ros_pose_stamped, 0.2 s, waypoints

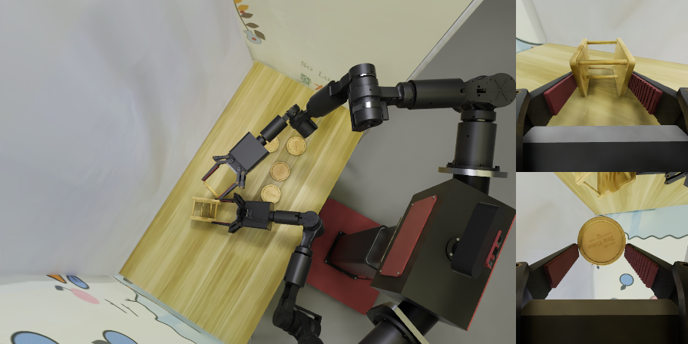R 582 128 208, 30 93 -21, -95 31 0, 75. L 560 178 38, 86 34 -38, 37 -93 0, 75. Camera 340 247 1478, 11 -19 -98, -87 -49 0
right_pose: {position: {x: 0.5820, y: 0.1278, z: 0.2081}, orientation: {x: -0.457, y: 0.630, z: 0.370, w: 0.508}}
right_gripper: {position: 0.0747}
left_pose: {position: {x: 0.5600, y: 0.1783, z: 0.0383}, orientation: {x: -0.815, y: -0.156, z: -0.547, w: 0.106}}
left_gripper: {position: 0.0752}

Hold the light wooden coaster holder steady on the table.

right_pose: {position: {x: 0.5820, y: 0.1278, z: 0.2080}, orientation: {x: -0.456, y: 0.631, z: 0.369, w: 0.508}}
right_gripper: {position: 0.0683}
left_pose: {position: {x: 0.5607, y: 0.1785, z: 0.0399}, orientation: {x: -0.816, y: -0.152, z: -0.548, w: 0.104}}
left_gripper: {position: 0.0660}
